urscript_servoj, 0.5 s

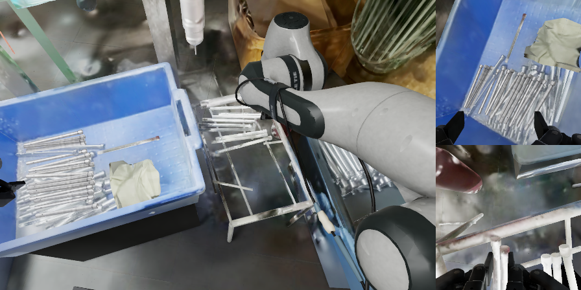R joints 7 31 16 -93 -9 123 106, 643 -72 1, -1 0 -100, -99 -14 0, 22. L joints 8 -69 15 -157 8 112 60, 289 426 245, 40 0 -91, -65 -70 -29, 89. Camera 151 1 745, 44 6 -90, 15 -99 0
servoj([0.1172, 0.5466, 0.2722, -1.6200, -0.1598, 2.1402, 1.8561]) # right
rq_move(193) # right
servoj([0.1447, -1.1994, 0.2620, -2.7387, 0.1408, 1.9517, 1.0532]) # left
rq_move(0) # left

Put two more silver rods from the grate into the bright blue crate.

servoj([0.1047, 0.4513, 0.2823, -1.6440, -0.1417, 2.0961, 1.8215]) # right
rq_move(255) # right
rq_move(2) # left
